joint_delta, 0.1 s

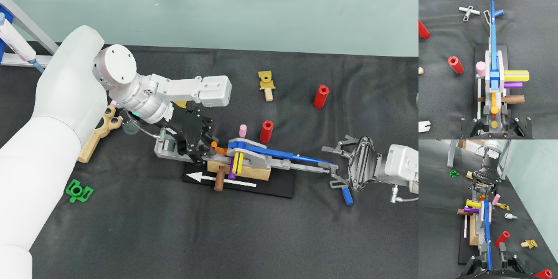R joints 58 51 -78 -71 42 -23 45, 520 -129 157, 30 89 -35, 91 -16 38, 18. L joints -82 15 124 -28 -70 -10 -72, 557 78 98, -6 -63 -77, -100 9 1, 17. Camera 141 45 955, 45 4 -89, 8 -100 0

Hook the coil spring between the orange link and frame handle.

R547487491525440493540499 L500500500500500500500499
